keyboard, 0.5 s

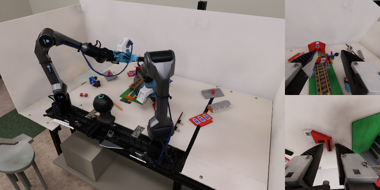R 82 677 906, 29 93 24, -66 0 75, 37. L -5 477 1052, 80 29 53, 59 -22 -77, 69. Camera 840, 0 57 82, 100 0 0

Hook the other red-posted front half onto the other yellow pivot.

R> x37
